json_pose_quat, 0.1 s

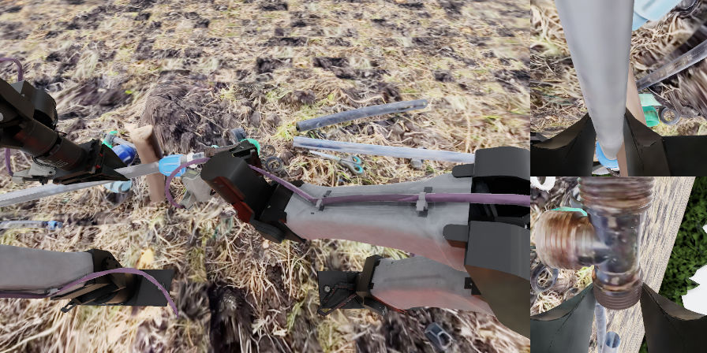R 284 2 393, 84 34 -42, 40 14 91, 40. L 239 297 363, 4 -20 -98, 99 16 0, 23. Camera -13 -53 818, 48 1 -88, 1 -100 -1
{"right": {"position": [0.284, 0.002, 0.393], "rotation": [0.296, 0.478, 0.694, 0.449], "gripper": 0.040}, "left": {"position": [0.239, 0.297, 0.363], "rotation": [0.079, 0.645, 0.758, -0.064], "gripper": 0.023}}

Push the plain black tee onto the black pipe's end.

{"right": {"position": [0.283, 0.016, 0.393], "rotation": [0.285, 0.473, 0.699, 0.454], "gripper": 0.026}, "left": {"position": [0.236, 0.296, 0.362], "rotation": [0.079, 0.648, 0.755, -0.069], "gripper": 0.012}}
